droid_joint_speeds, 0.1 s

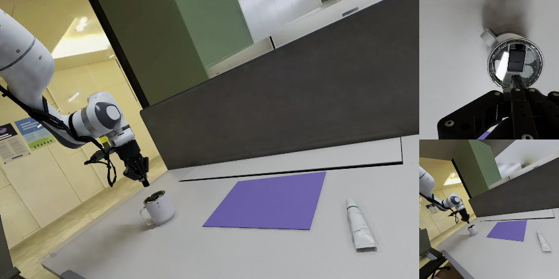R joints 24 31 8 -107 -7 138 106, 548 336 158, 0 2 -100, 95 32 1, 0. Camera 111 -434 382, 72 66 -20, 55 -73 -40

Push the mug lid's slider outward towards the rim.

[-0.01, -0.02, 0.01, -0.03, -0.01, 0.03, -0.02, 1.00]
